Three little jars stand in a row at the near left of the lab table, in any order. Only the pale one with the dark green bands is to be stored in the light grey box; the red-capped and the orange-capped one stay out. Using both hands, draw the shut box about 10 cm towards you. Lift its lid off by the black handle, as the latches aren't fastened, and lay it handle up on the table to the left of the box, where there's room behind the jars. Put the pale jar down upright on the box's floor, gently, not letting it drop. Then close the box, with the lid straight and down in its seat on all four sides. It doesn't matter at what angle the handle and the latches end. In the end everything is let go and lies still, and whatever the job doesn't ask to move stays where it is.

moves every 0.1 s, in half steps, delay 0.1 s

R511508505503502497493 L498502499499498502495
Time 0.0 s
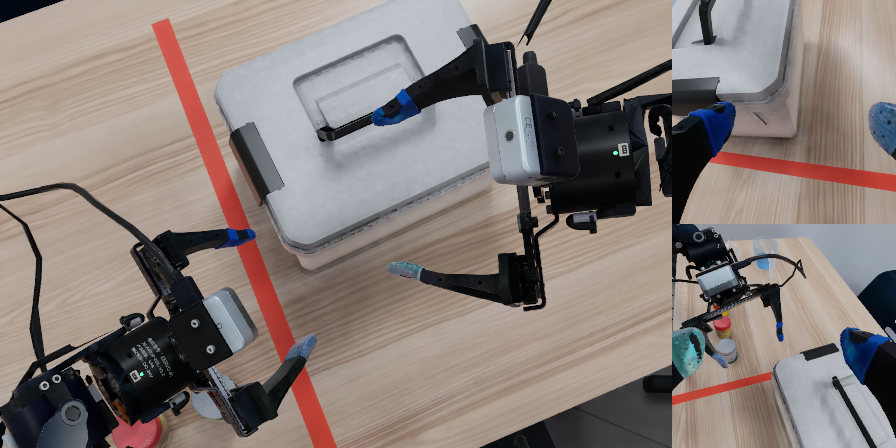C575 R501633291405530496492490599091e590602257 L487670285573540556552522417091e438638204

R523516512504502495493 L498498499501498503495
R543534522506504490485 L494498500501496503484
R557544530508508486488 L489500500500494504486e477482499
R554540526505508487494 L492500499500494504492e471478503
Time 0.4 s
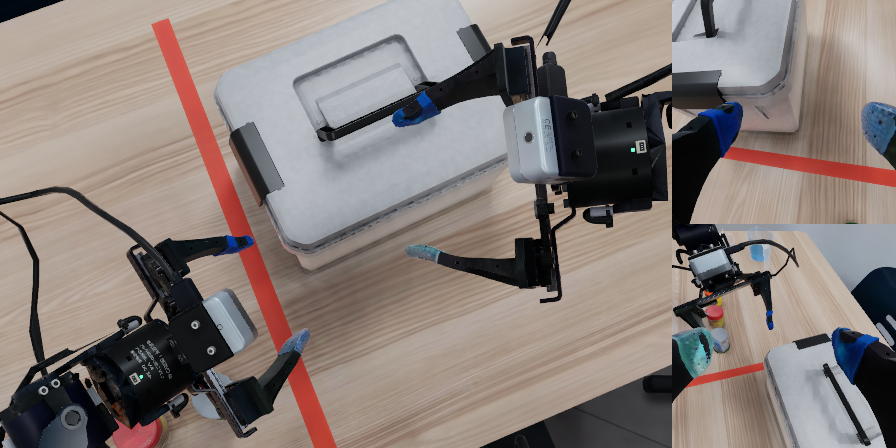C575 R505636294405532498493485599077e591600257 L486671286570541558554522419078e438637203

R555542525505508487488 L491504496501496507485
R559544526508508486488 L488502504503492508486
R563550530509508484493 L490504503501492509492
R563548530510508487488 L493508501499492508485e488490502
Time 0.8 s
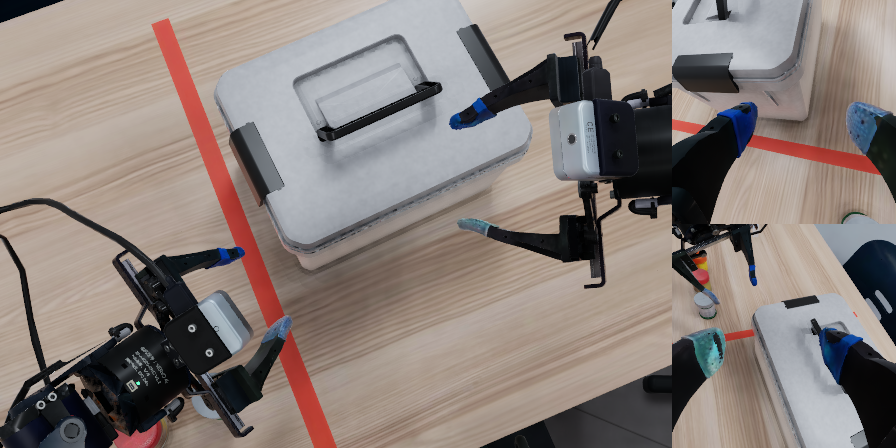C575 R517644300409541504495478598062e592598255 L483673286563546563558526423061e435635203

R563548530510508487488 L491508505501490507486e488490504
R564548528508508486494 L494510504501492509492
R563546530508508486488 L494506510501492509486
R561546529510508487488 L500510511501492509486
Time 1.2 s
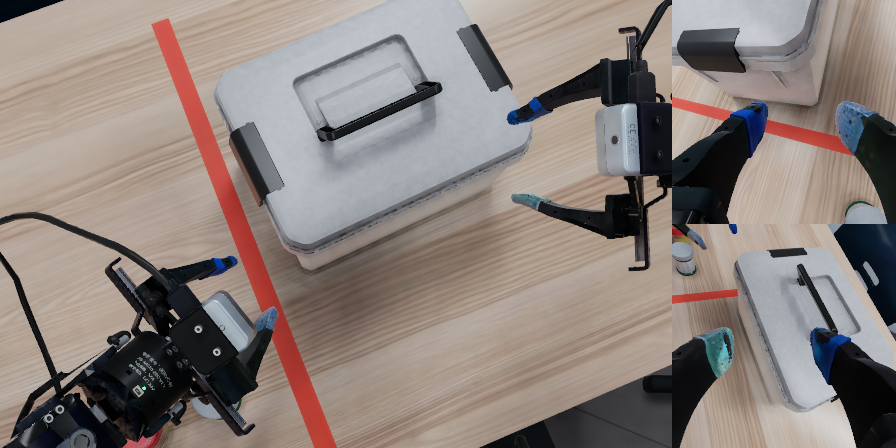C575 R528652305413547510496472596049e592598255 L480675287555550567562529427045e434634202

R560546529510508487493 L502510512501490509492
R560548527510508487488 L506510511501492507485
R558548528510508487489 L507512509501492507486
R554548526507508488494 L506512511500492506492
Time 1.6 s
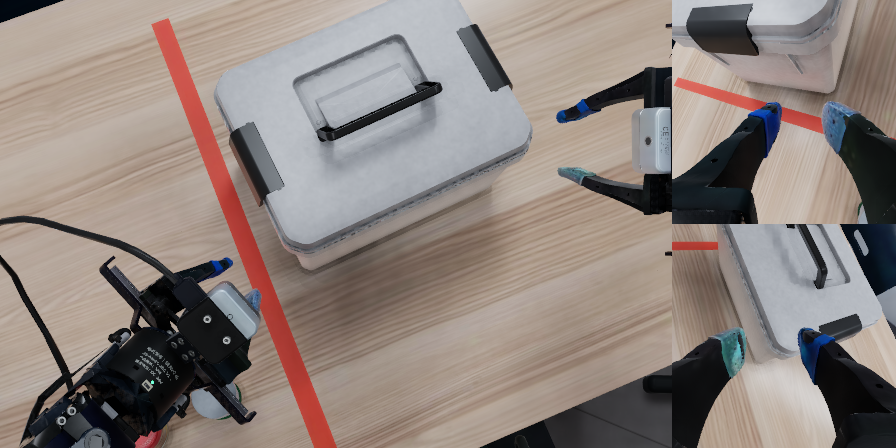C575 R539660311418554518497465594032e591601256 L477678290545554571565535432026e435635203

R538554533510508487487 L506514511500490506487
R527560539512508486488 L505514513501490507487
R512548535510506491494 L508512507500494506493
R501544530509506493491e478528521 L508508507500496504500
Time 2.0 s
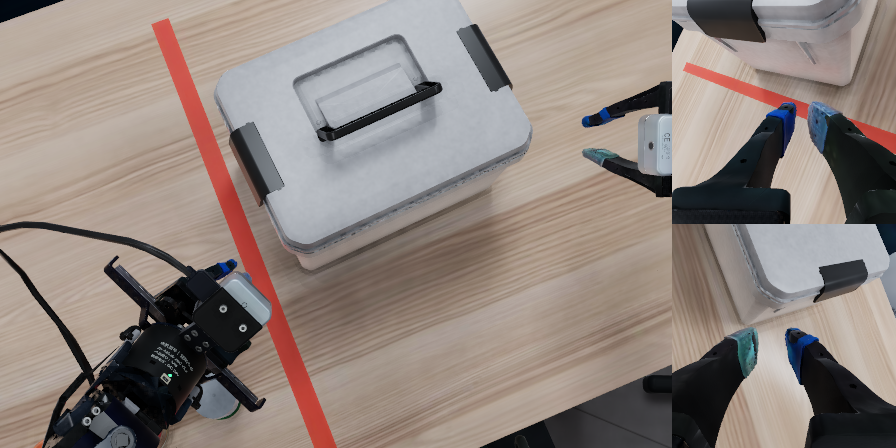C575 R547671317424560525497459591018e588608257 L476682292536557574568539438009e437637204

R492538529509506495491e478522521 L508504507501496503500
R490534524507504494500 L509504506
R491526522506504496500 L509502504500498500500
R495522517504502495500 L507500503
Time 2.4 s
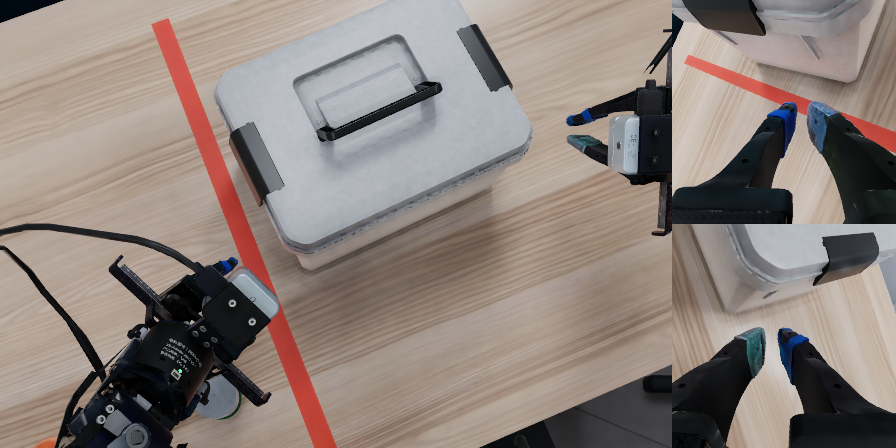C575 R546678321427562530498454589008e585613261 L475683293532558575569540440009e439638204

R497518514 L510498502
R497512512503502497500 L507498503502500501500
R497512512 L507498503
R498514510503502497500 L510500502
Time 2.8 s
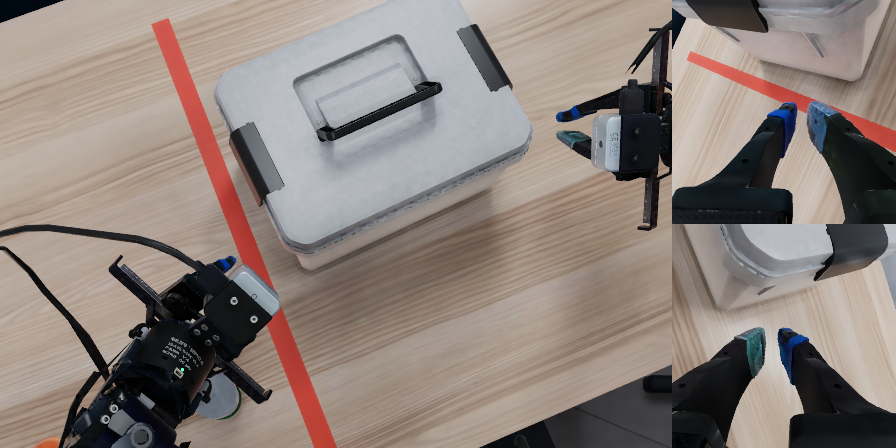C575 R545682324429563532498453588008e582615262 L475684293530558576569541441009e439638205

R498514510504502495500 L507500503502500501500
R496512509 L507500503
R500508506 L510498502
R500504504 L510498502
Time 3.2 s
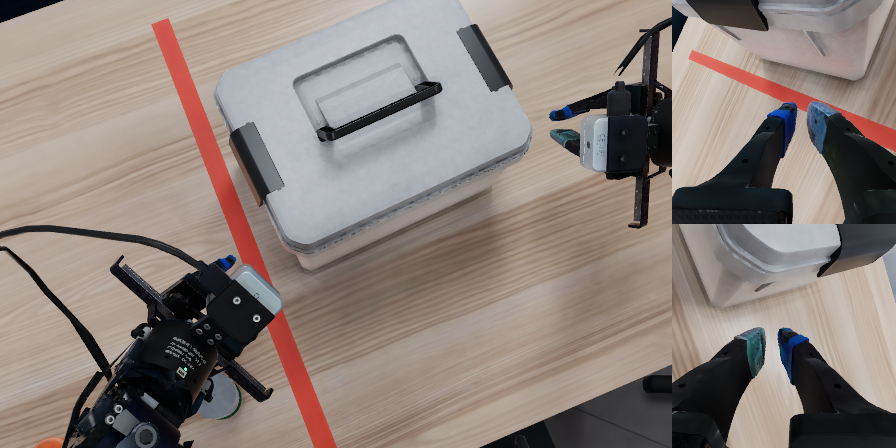C575 R544684325430564533498451587008e581617263 L475684293529558576569542442009e439638205

R503502503 L508496501
R503500503 L508496501
L508496501
L508496501
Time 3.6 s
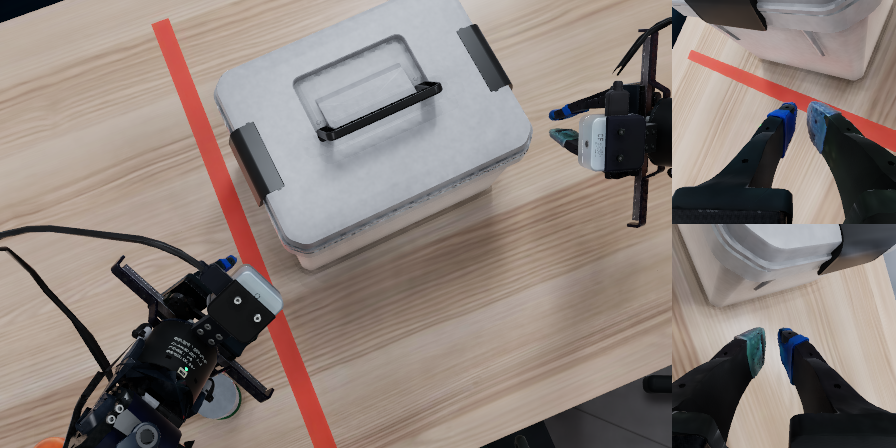C575 R544684325431564534498451587008e580617263 L475684293529558576569542442009e440638205

L508496501
L508496501
L506496500
L506496500
L504498500
hold
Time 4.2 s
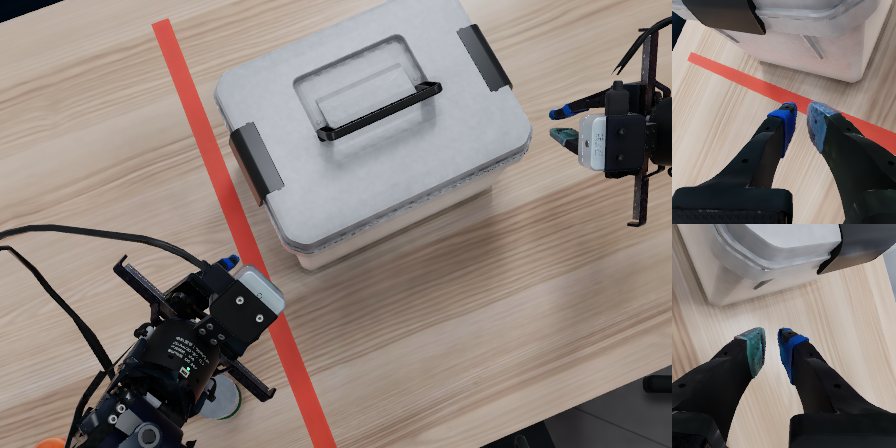C575 R545684325431564534497451587008e580617263 L475684293529558576569542441009e440639205

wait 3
R491504501 L506502507
R485508500 L512506513
R468516500 L522512524
R454520501 L527514535
R448516496 L533508535
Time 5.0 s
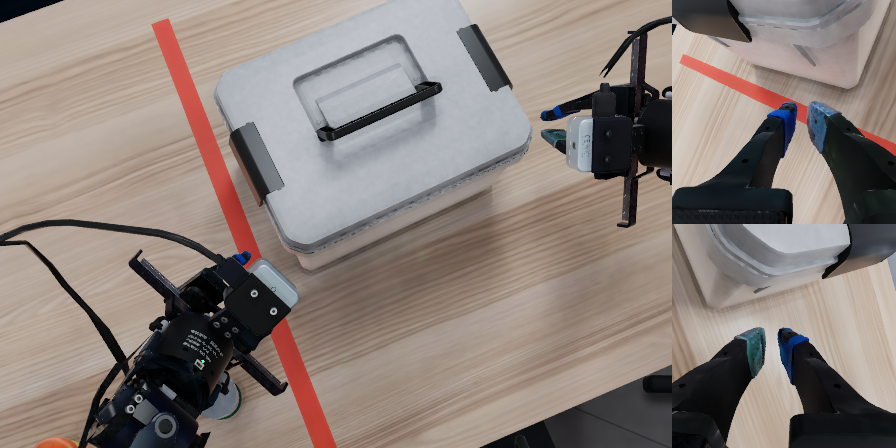C575 R542687326432565534497451587008e579619263 L478687296529559575569542441009e442640207

R454510492 L533502531
R467504486 L527498518
R477502482 L521498506
R485500462 L528496483
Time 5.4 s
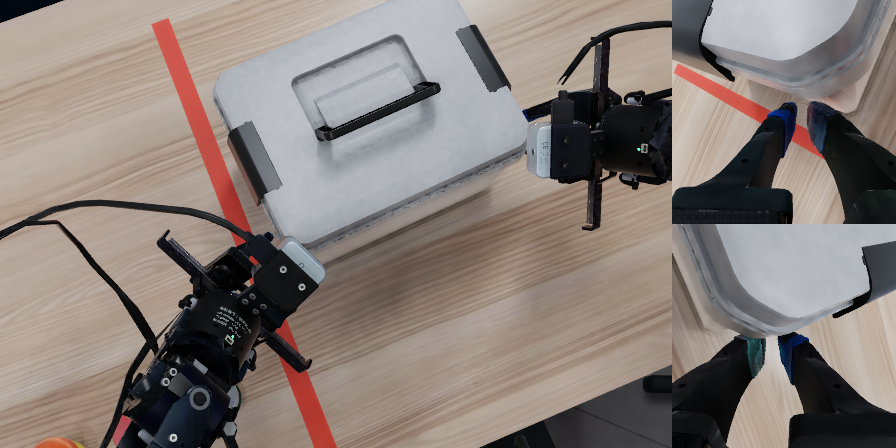C575 R536688326433565536497449586008e579620263 L482689300527559576570542442009e446642211

R491498447498496506500 L536494465
R502500427495496507500 L547492443500504494500
R504500417494494509500 L550494430500506494500
R496500436493494506500 L542494450500508494500
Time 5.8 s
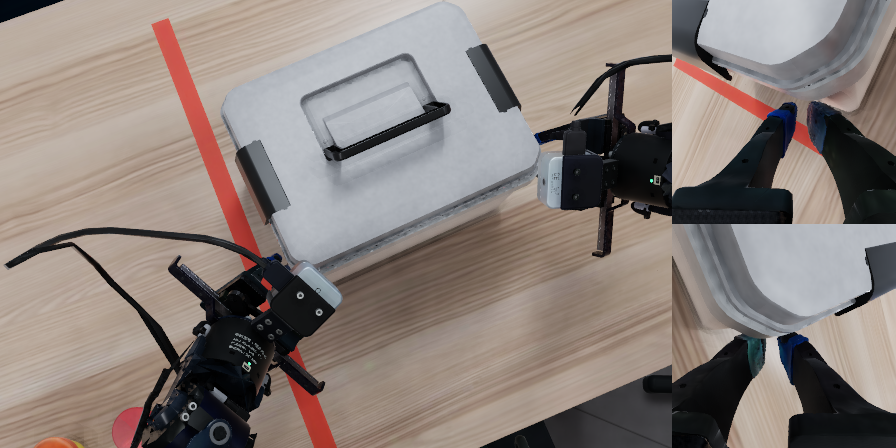C575 R540688319435565539498448585008e584616259 L485689293524559577570544444009e446642207

R497500434493494506500 L540494449500506494500
R499498424494494509500 L541492441502504494500
R502500421493494508500 L547494437501506492500
R499500428493494508500 L544494445500508494500
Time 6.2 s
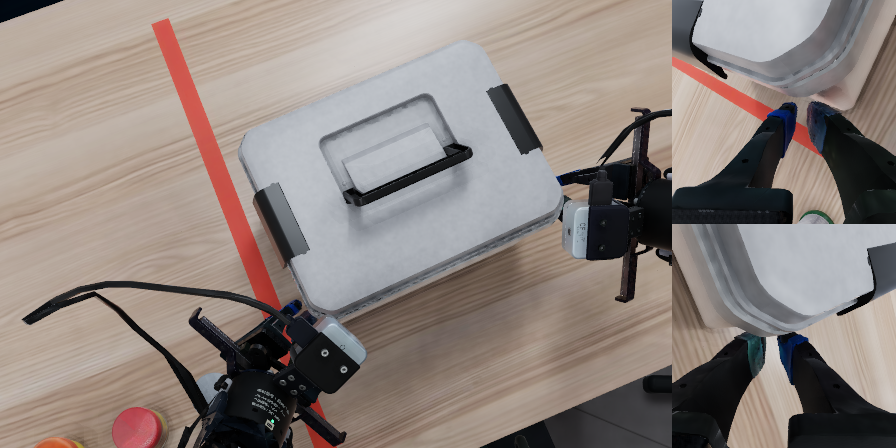C575 R544688309435565539498447585008e588611255 L490689283525559577570544444009e446642200

R490500444493494508500 L532494463500506494500
R491502459493494506500 L522494479500504496500
R492498477496494505500 L506490485
R497498486496496505500 L490488487
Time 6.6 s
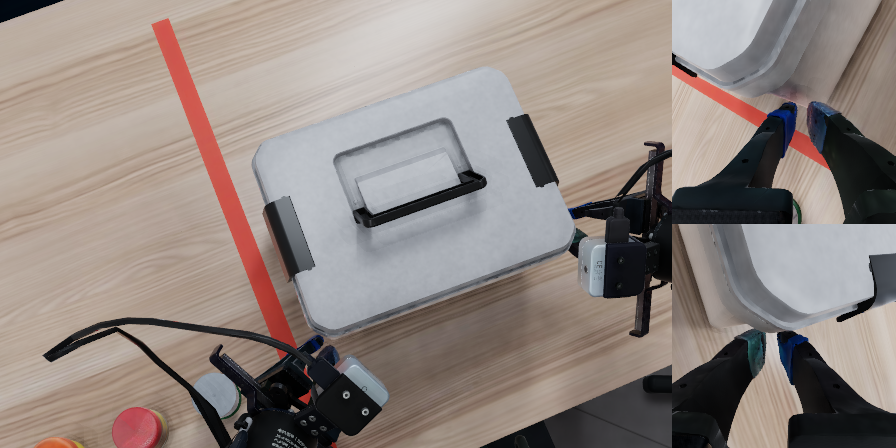C575 R545688302433564537498449586007e590608254 L494688276527559576570542442009e446641195

R513492501 L466480484502504501500
R528490511498498504500 L443476475
R534484523501498503500 L448456479498506506500
R533480526503498503500 L464442483496512509500
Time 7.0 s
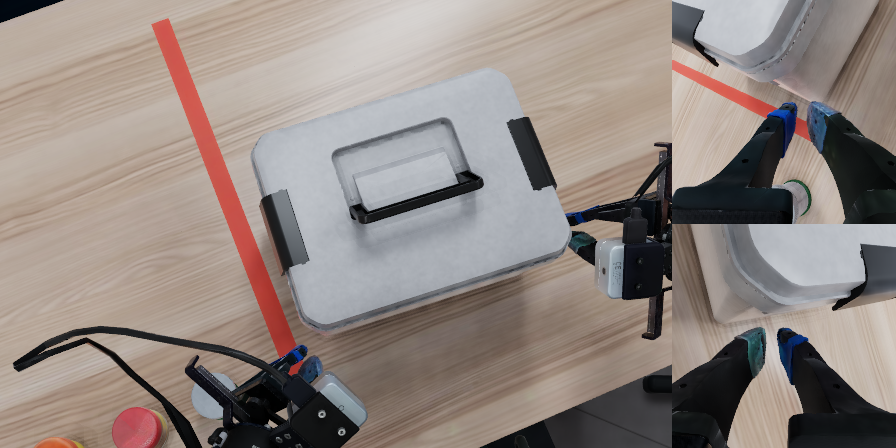C575 R547687302430563534497450587007e590607254 L489683273531558576568542440009e441638192

R521480524 L476448495499510508500
R520484521503500503500 L491446511500510511511
R514482519501498507500 L509442521497512512511
R515484521502498505500 L517434528501512507507
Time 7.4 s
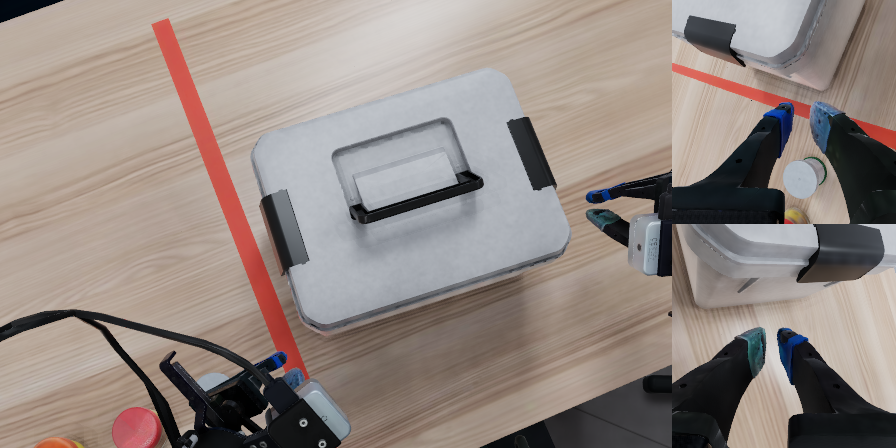C575 R551683306427560534498449586007e590607254 L487674271533563570560543433015e435634192

R507488514 L528440537501512507515
R504492510501498503500 L538446544501514509514
R503492508 L546442551504514506508
R501496507 L531458534504508502500
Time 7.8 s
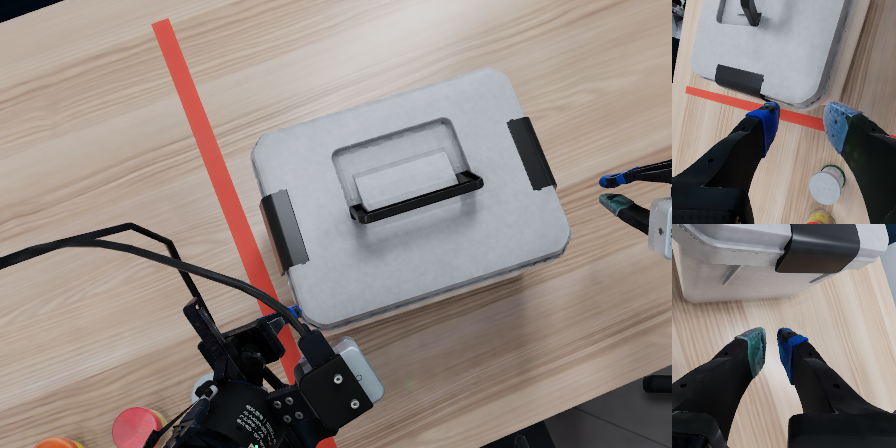C575 R554680309426558534498448585007e590608255 L494663278535567565550546426032e438637203

R497498501 L527466528504508502511
L526472526500510506511
L527468528500508504507
L524470525501506503500
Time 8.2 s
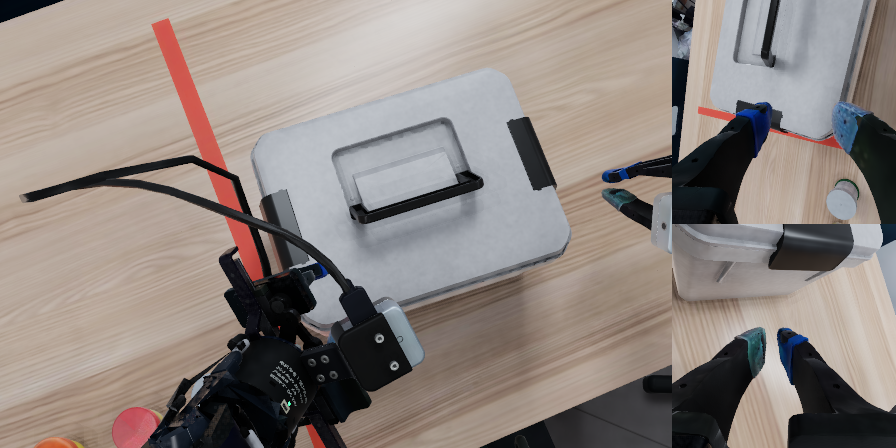C575 R554680309426558534498447585007e590608255 L498658282536568564545547424042e441639212

L520480519501506503500
L515484515
L511488511499504502500
L510490508
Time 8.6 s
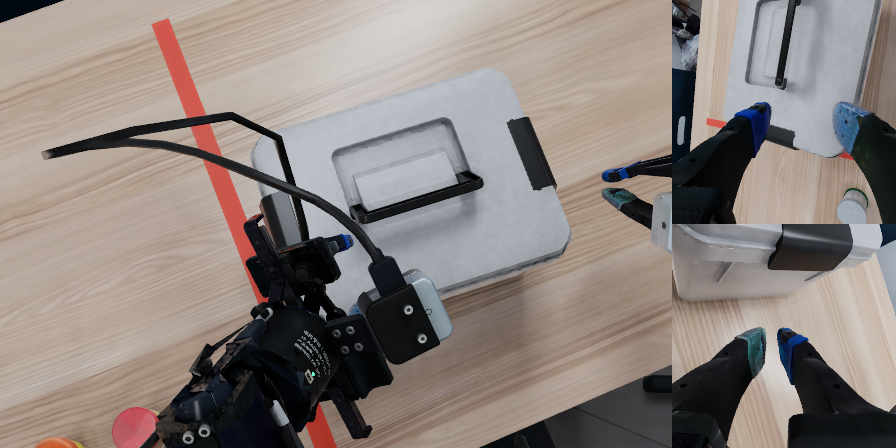C575 R554680309426558534498448585007e590608255 L502654286537569563542548423043e444639218

L509490510499504502500
L511490511
L509488510501504503500
L506492507
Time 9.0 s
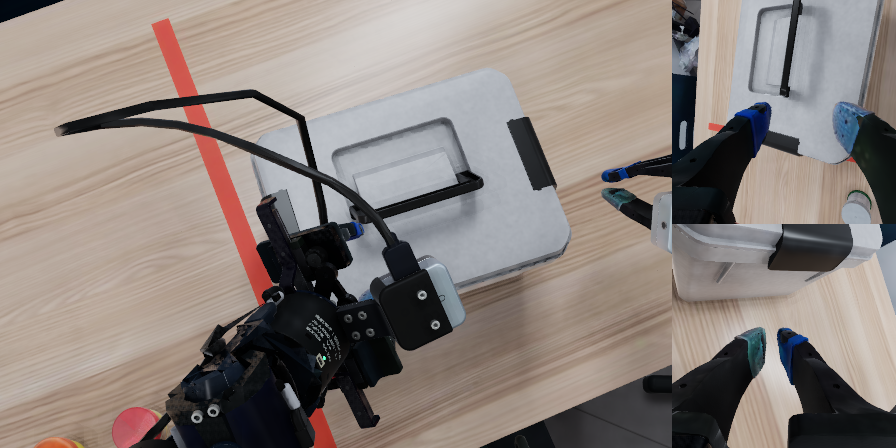C575 R554680309426558534498448585007e590608255 L503653287537570561540548422043e445639222

L503496503e493490512
Le492492510
hold
hold
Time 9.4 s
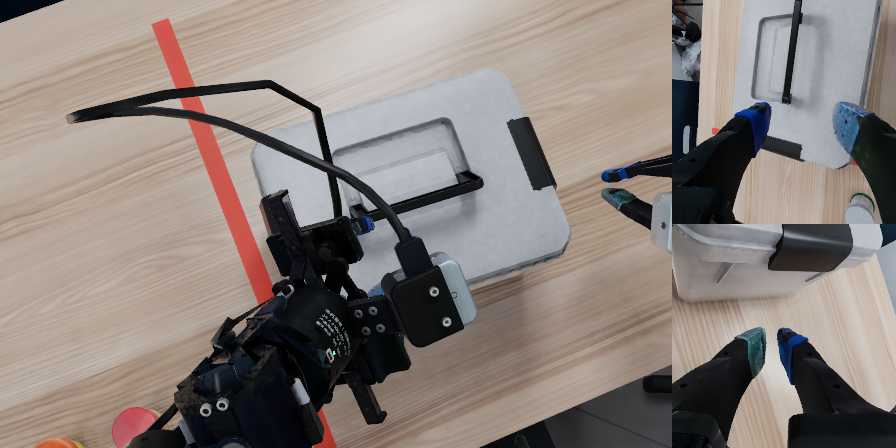C575 R553680309426558534498448585007e590608255 L505652288538569561539548421043e445638224

hold
hold
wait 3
R498502499502502501500 L487508499499498497493
R496506498 L476518496500498496493
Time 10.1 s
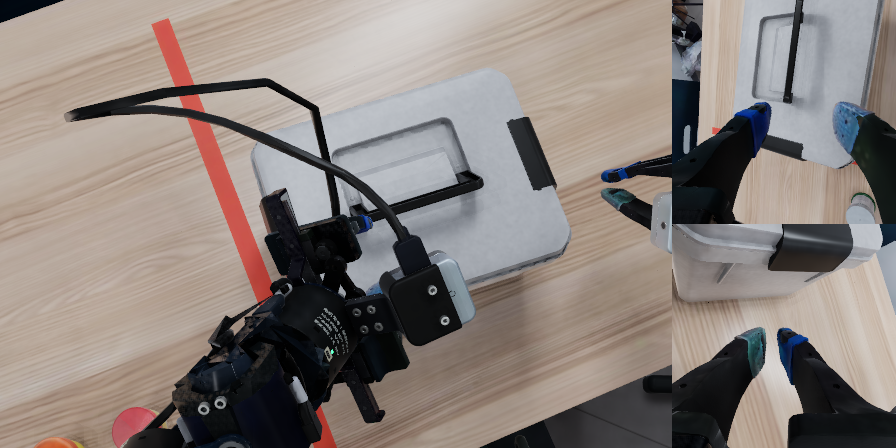C575 R553680309425557534498448585007e590608255 L504652288539569561539548421041e444638222

R493512497500504500500 L450532495500494496483
R493514497500508500500 L437544491500492496486
R491512496500508500500 L435544491499490497492
R491514494 L435548489499490497486
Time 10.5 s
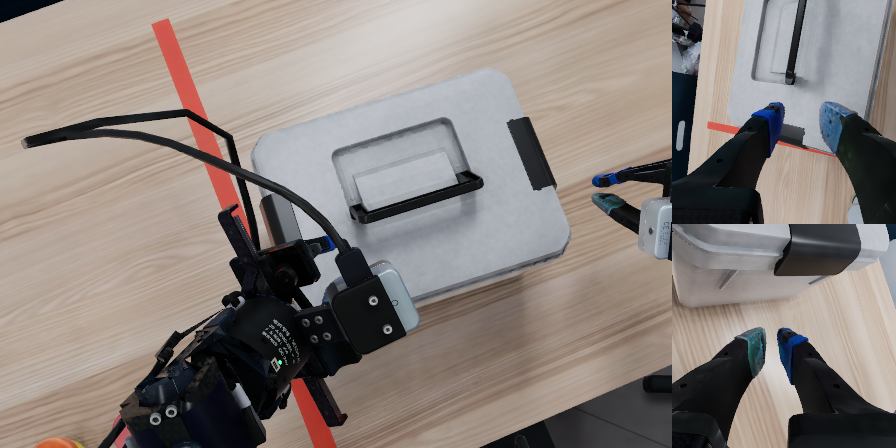C575 R551682308426557536501448585007e589609255 L495658287540566563544547423024e438636214

R491514496500506500500 L435546491500492494487
R491516496500508500500 L429552488500492496493
R493510495 L450536490498492499500
R493512495500506500500 L461542490499492497500
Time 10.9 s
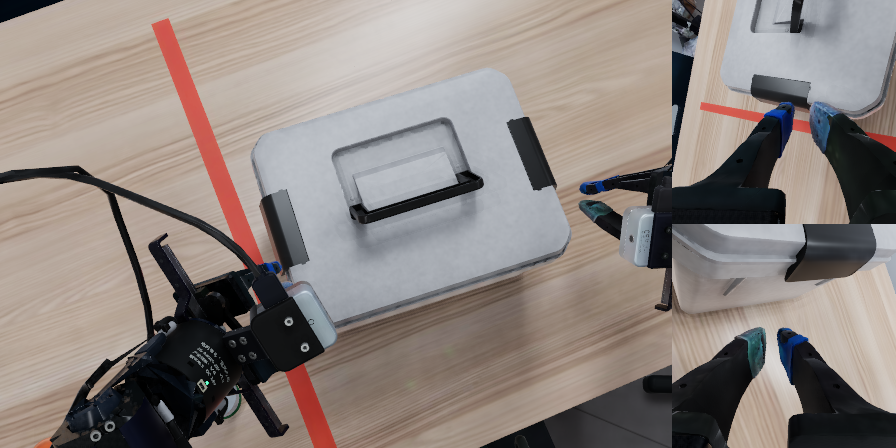C575 R550684308427557538503448585007e589610254 L485665286540564566549546426012e433633206

R493516497500508500500 L465552496503492493500
R491516494499506502500 L462558493498492495500
R489514495500506500500 L479566494498492495500
R489516495501508498500 L498570499501494492500
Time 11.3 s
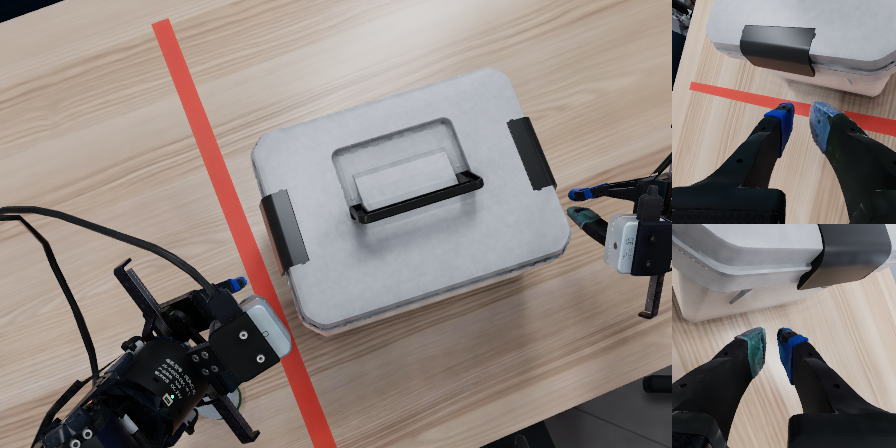C575 R548687307429557541507448585007e589611254 L478673286540560569555544429012e433633201

R489514495500506500500 L509568495499496493500
R486514492 L529556499499496493500
R481514492 L540554508500496494500
R476512490 L553540509
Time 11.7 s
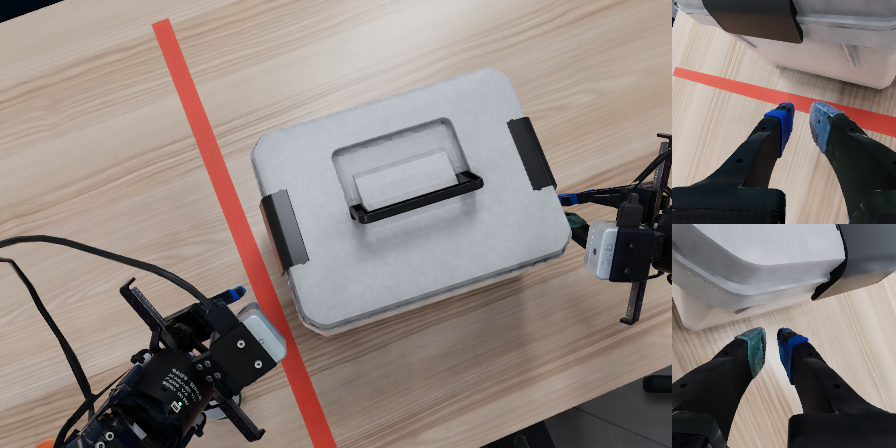C575 R545689307430557543509447584007e588613253 L478686286538559571560543433012e437636202

R474508489 L554522511
R476506490 L545504512
R475504488 L534502507
R479502483 L528498501
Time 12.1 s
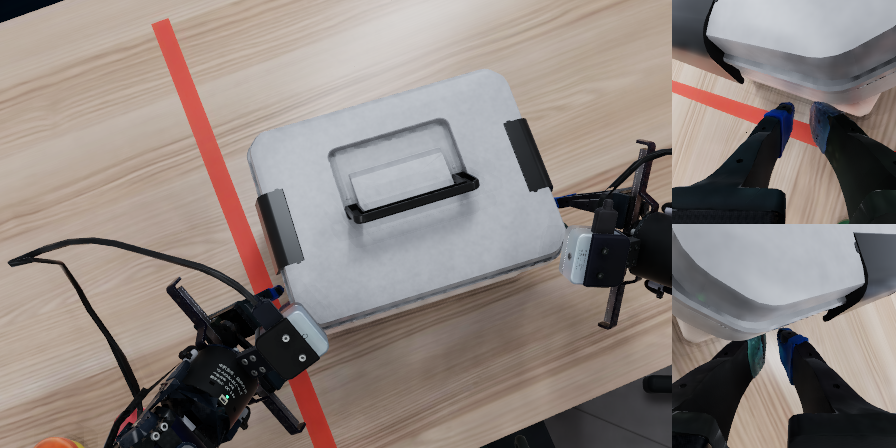C575 R542690307432557545510446584007e588614253 L485691288538559571561542433012e442640205

R480500479 L533494494
R485498474495498507500 L539492484502504494500
R489498469495496507500 L543490474502506494500
R491498468498494506500 L549490466501508492500
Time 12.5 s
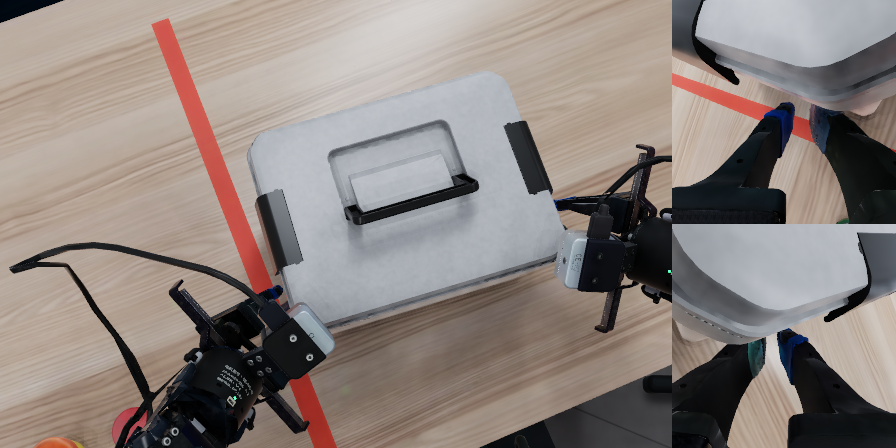C575 R542690306434558547511445583007e588613253 L485692287534560572561544435012e443640204

R489498468497494507500 L546490467501508492500
R487500469494494509500 L540490475501506492500
R483500472495494507500 L537488483501506492500
R487496479497494507500 L521486485501506492500
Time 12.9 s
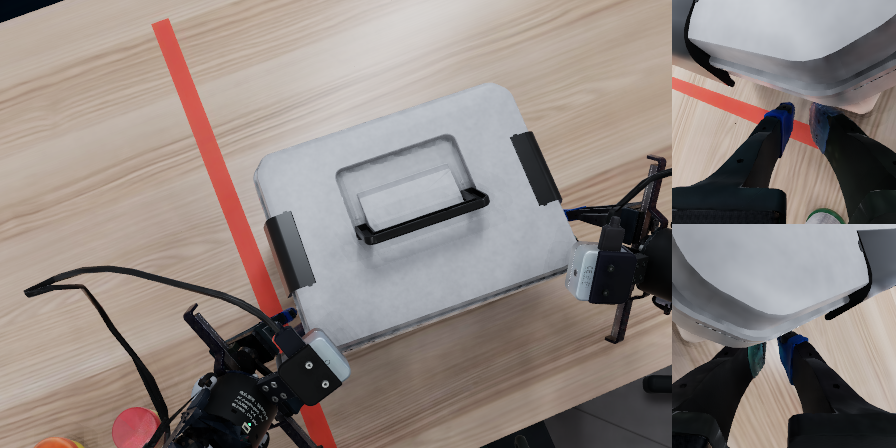C575 R544690304434558547511445583007e589612252 L488692282535560572561544434012e443640201

R493494484497494507500 L509482484503506493500
R509488493495496507500 L486470481502506494500
R524482505 L467460480502506496500
R534478512500496500500 L463446485501508503500
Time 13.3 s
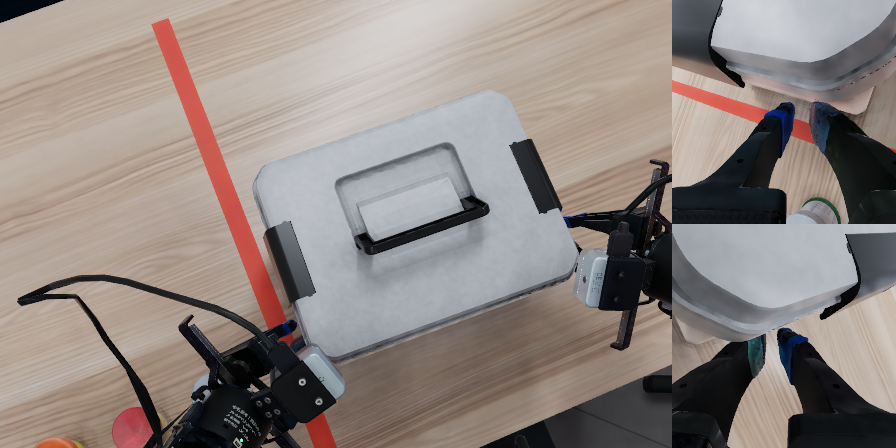C575 R544689302430556544510447584007e590611252 L488688279539558571560542432012e440638198

R541478517 L464438488498508510500
R536478517 L479442494501508509500
R529478514501498498500 L495438507503510510506
R527476513 L509436510497512512506
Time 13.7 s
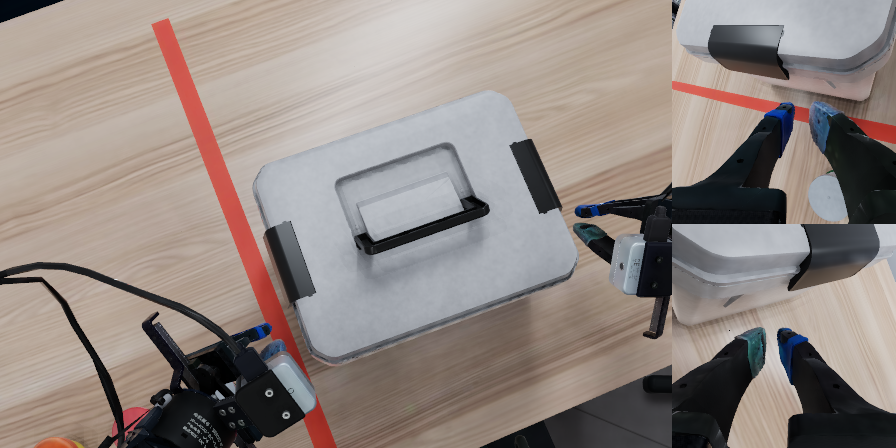C575 R549685303429556542508448585007e591607253 L484677277541561568554543428013e433633196

R529478514501498498500 L517428518503510510500
R521480513 L528436527505510509515
R517486511 L544444529503512510515
R513488510 L557440536503512508509
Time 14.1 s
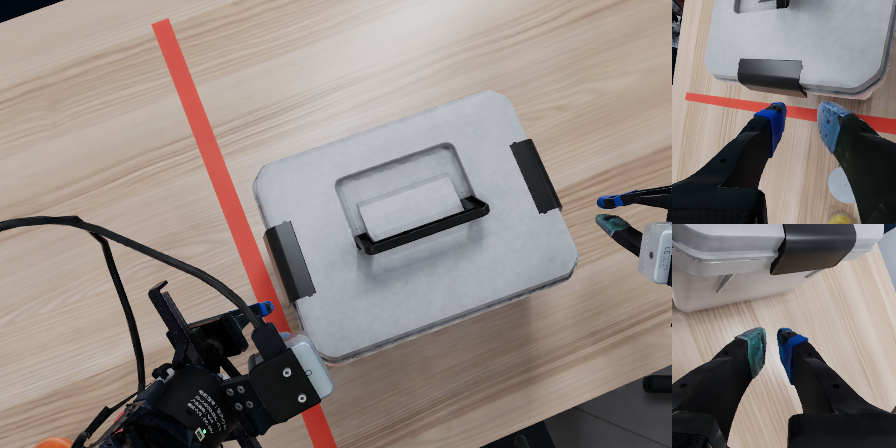C575 R553682304428557540506448585007e591605253 L486667279540566563545546423026e432632201

R510492508 L542456524504510502500
R508496507 L537462521504508502512
R504496506 L534472518500508504512
R504496506 L541466521503508503507
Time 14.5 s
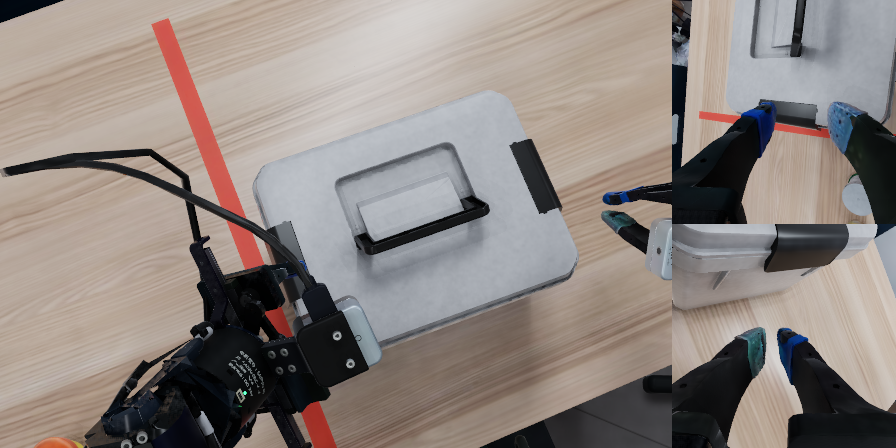C575 R554681305428557540506448585007e591604254 L495659284542568561539547421042e436635212

R504496506 L532472517503508503500e508494549
R504498506 L527476513501506503500e502490542
R504498506 L514482512
R504498506 L515484511502504501500
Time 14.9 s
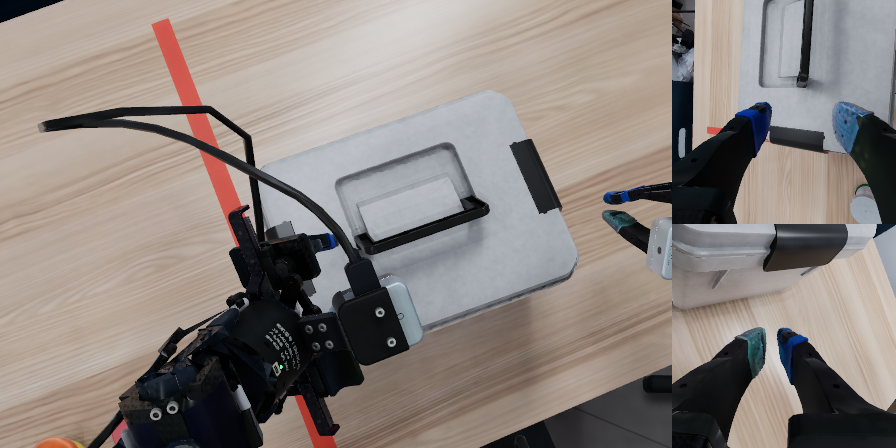C575 R554681305428557540506448585007e591604254 L499655286542569559535548420042e438635219

R502498505 L516488509
R504498506 L514490508501504503500
R504498506 L515488506e503490525
R503498503 L515488506501504503500e500488526
